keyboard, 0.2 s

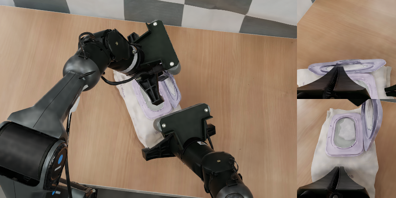R 36 889 305, -42 67 62, 90 18 41, 0. L 30 832 410, 52 84 16, 32 -2 -95, 0. Camera 956, 0 92 39, 100 0 0

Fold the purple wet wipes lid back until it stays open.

R> f1 s1 L> d8 f6 w3
